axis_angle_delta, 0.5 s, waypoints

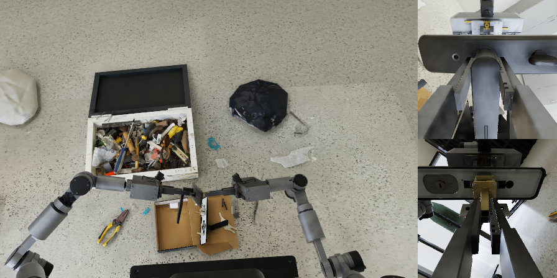R 363 1 381, -12 99 12, 51 17 -84, 7. L 366 70 397, -9 -96 -25, -51 -17 84, 22. Camera 15 8 1428, 46 -1 -89, -5 -100 -1

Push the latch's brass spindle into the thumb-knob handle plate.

right position: 0.1 -0.1 0.0; rotation: -0.33 0.31 0.89 0.1; gripper: 1.8
left position: -0.1 -0.1 -0.1; rotation: 0.18 0.84 -0.51 0.2; gripper: 0.0
